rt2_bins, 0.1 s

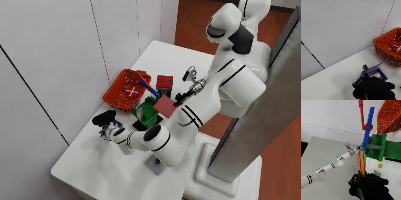R 180 80 176, 41 91 2, 21 -7 -97, 15. L 469 272 69, 60 -37 -71, -54 -84 -1, 0. Camera 59 662 912, 25 -59 -77, -92 -39 0

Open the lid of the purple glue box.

0 134 106 134 118 114 136 255 130 128 128 128 128 128 255
